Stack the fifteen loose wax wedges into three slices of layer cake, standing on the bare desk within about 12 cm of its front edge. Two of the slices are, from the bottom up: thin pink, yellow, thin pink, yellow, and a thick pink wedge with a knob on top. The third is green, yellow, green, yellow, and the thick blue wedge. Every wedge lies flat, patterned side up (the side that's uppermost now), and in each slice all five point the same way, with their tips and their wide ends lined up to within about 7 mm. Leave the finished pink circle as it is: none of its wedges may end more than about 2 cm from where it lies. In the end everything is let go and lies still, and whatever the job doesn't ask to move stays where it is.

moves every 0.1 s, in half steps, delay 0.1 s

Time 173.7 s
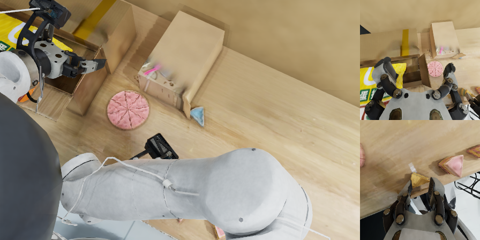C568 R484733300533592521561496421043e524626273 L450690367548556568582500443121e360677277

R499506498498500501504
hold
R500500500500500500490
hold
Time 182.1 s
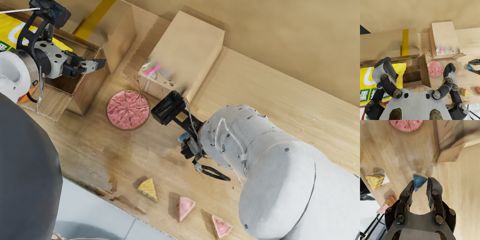C568 R505730327470591529568499573032e533606268 L450690367548556568582500443121e360677277

R458486446501492502490
R461488447501490502490
R462492448498490501490
R476494468
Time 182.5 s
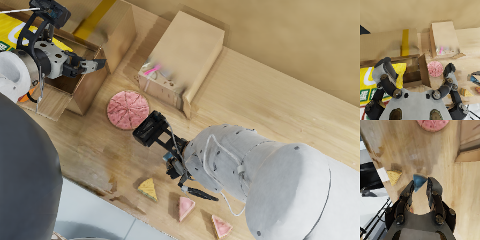C568 R497728316467591527563500578032e533601266 L450690367548556568582500443121e360677277

R478498476500492500490
R481500476502490499490
R481500476500492500490
R485500479500494500490
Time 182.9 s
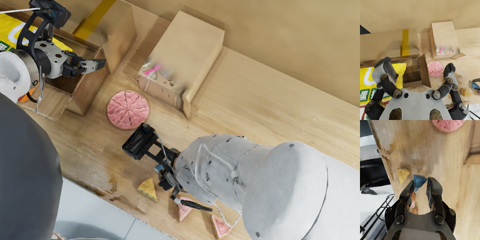C568 R492728310466591525559500581032e532599266 L450690367548556568582500443121e360677277

R487500487500494500490
R488500488
R489500490500496500490
R490500487501494502490
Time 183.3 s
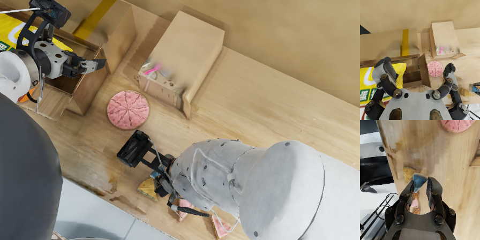C568 R490728307465591523556500583032e532598266 L450690367548556568582500443121e360677277

R490500487
R495500491500498500490
hold
hold
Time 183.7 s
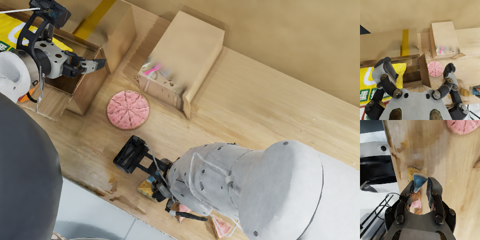C568 R489728305464591523554500584032e532598266 L450690367548556568582500443121e360677277

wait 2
R495500499
R490502495
R488502491500502500490
R487504489500504500490
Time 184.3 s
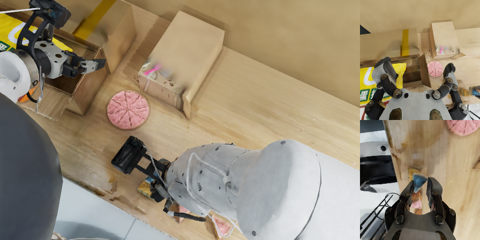C568 R488728305465591523554499584032e531598267 L450690367548556568582500443121e360677277

R485504491
R488504491
R490504492498504501490
R489504490500506500490
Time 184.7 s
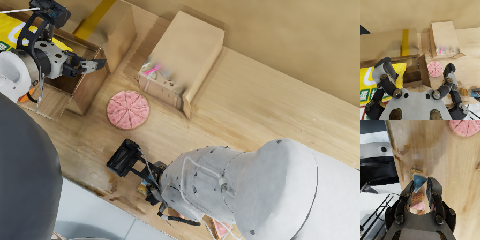C568 R486729304465591524555499583032e530599267 L450690367548556568582500443121e360677277

R487506489500506500490
R488504491
R492508495
R496512498
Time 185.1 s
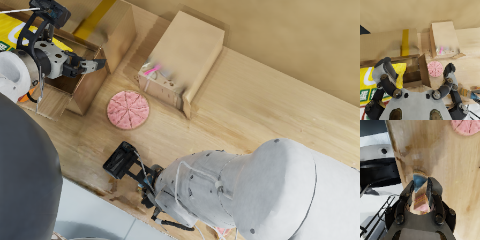C568 R484730302466591525558499582032e530599267 L450690367548556568582500443121e360677277

R499514498
R501512502
R501506502
hold
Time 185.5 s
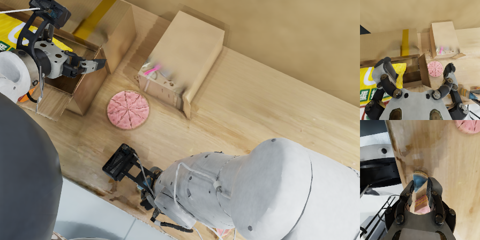C568 R483732302466591525558499582032e530601268 L450690367548556568582500443121e360677277

hold
hold
R501502502500500500514
R501500502500500500509
R500500500500500500506
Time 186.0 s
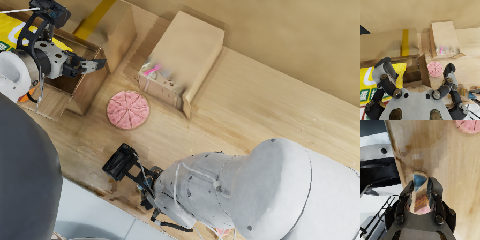C568 R484732302466591525558499582038e530601268 L450690367548556568582500443121e360677277

hold
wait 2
R505486497
R511472491
R509454495
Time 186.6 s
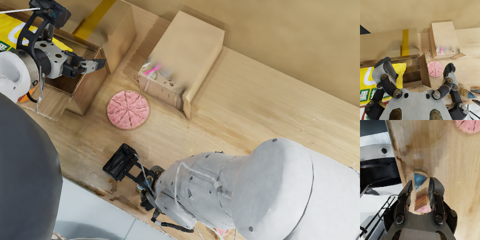C568 R484730302466591525558499582041e530599267 L450690367548556568582500443121e360677277

R504442500
R503430520
R503422536
R518428557
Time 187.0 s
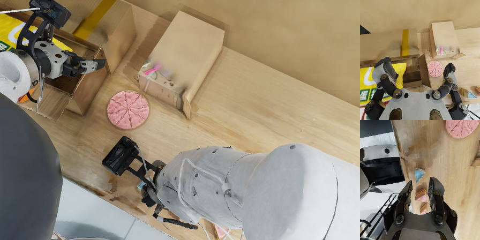C568 R485719302466591524558500582041e531590263 L450690367548556568582500443121e360677277

R533436569
R533460562
R522480543
R514492527
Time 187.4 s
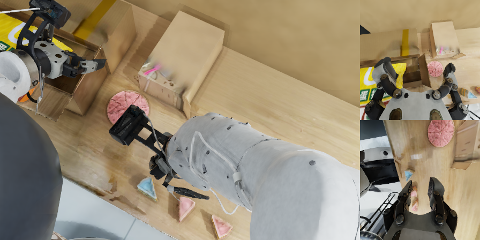C568 R490709313466591525558499582041e532585259 L450690367548556568582500443121e360677277

R512496520
R510496517e512508500
R508498514e512508500
R504496514
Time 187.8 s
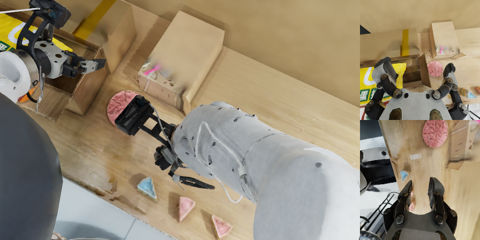C568 R492708317466591525558499582041e533586259 L450690367548556568582500443121e360677277

R506496513
R507496515
R505498509
R502500503
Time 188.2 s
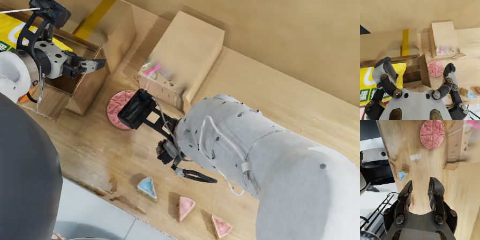C568 R493707320466591525558499582041e533586260 L450690367548556568582500443121e360677277

hold
hold
hold
hold
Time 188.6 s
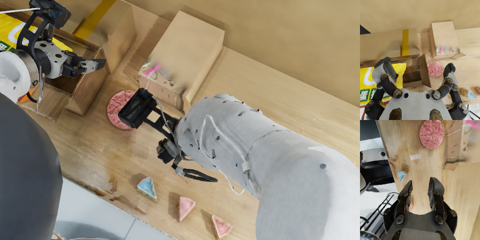C568 R493707320466591525558499582041e533586260 L450690367548556568582500443121e360677277

hold
hold
hold
hold
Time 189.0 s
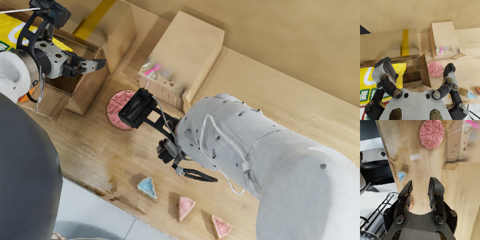C568 R493707320466591525558499582041e533586260 L450690367548556568582500443121e360677277

hold
hold
hold
hold
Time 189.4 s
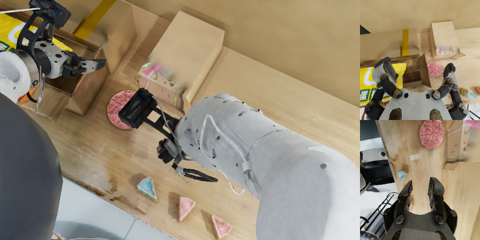C568 R493707320466591525558499582041e533586260 L450690367548556568582500443121e360677277

done
